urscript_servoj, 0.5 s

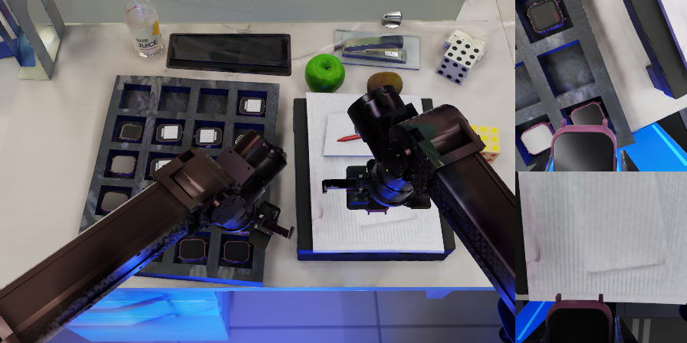R joints 26 95 95 -78 5 25, 314 -169 198, 19 0 -98, 1 -100 0, 38. L joints -46 104 95 -63 -8 -17, 300 26 160, 27 -12 -95, -46 -89 -2, 38. Camera 1 0 914, 45 0 -90, 0 -100 -1
servoj([0.4475, 1.6574, 1.6556, -1.3573, 0.0866, 0.4350]) # right
rq_move(144) # right
servoj([-0.7946, 1.8117, 1.6580, -1.0990, -0.1333, -0.3004]) # left
rq_move(144) # left

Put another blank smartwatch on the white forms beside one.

servoj([0.4442, 1.6629, 1.6553, -1.3605, 0.0859, 0.4356]) # right
rq_move(174) # right
servoj([-0.8926, 1.8844, 1.8524, -1.2944, -0.2365, -0.7150]) # left
rq_move(173) # left
